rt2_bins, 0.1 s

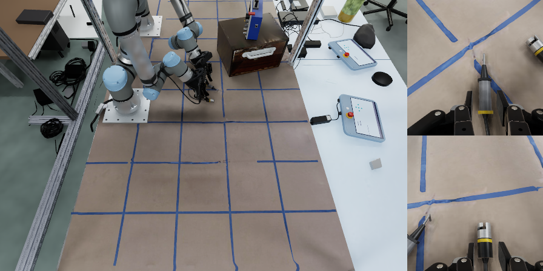R 454 -337 42, 57 -9 -82, -16 -99 1, 31. L 469 -219 43, 44 -36 -82, -63 -78 0, 32. Camera 436 -1136 1006, 0 49 -87, 100 -1 0

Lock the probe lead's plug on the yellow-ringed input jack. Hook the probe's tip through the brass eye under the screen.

0 128 128 127 128 128 128 165 128 128 127 128 128 128 165
